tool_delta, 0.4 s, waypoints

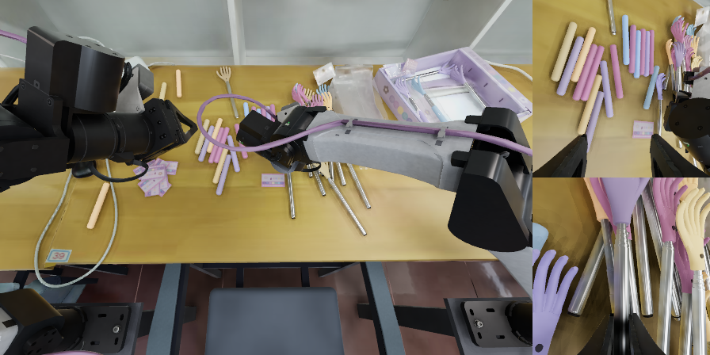R 98 503 344, 33 70 63, 89 -46 6, 9. L -146 347 262, 37 72 58, 85 -51 10, 41. Camera 530, 1 89 45, 100 -1 0

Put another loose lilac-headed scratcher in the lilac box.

R548602480514514511491 L500500500500499501499
